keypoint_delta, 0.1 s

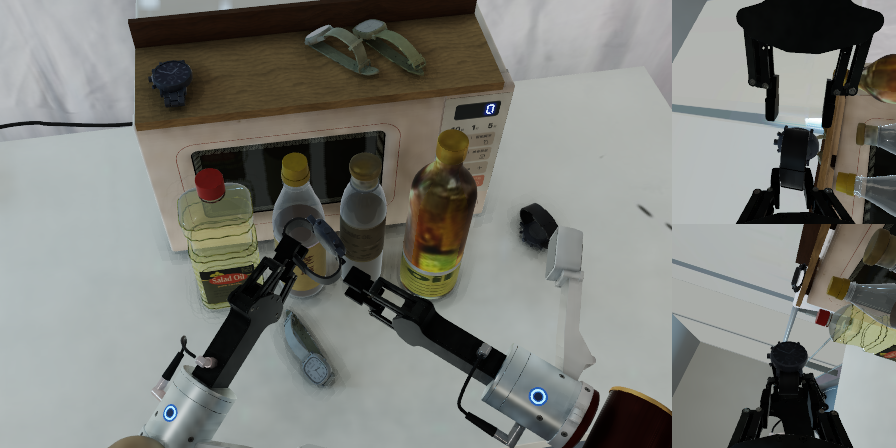R 23 577 358, -84 -11 53, 5 96 28, 38. L -43 568 393, 53 -45 73, 20 89 40, 22. Camera 833, 0 80 60, 100 0 0

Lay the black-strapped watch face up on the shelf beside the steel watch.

R495499503501496499501505501 L500500500496480491505520509
